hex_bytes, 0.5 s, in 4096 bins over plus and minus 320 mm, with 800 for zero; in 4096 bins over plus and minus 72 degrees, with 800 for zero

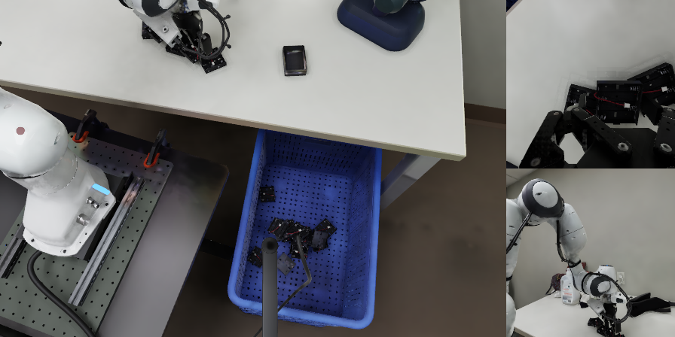R -161 800 682, 2 100 -1, -68 2 73, 78. Camera 831, 0 92 39, 100 0 0

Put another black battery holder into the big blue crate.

7FB804804800800800204
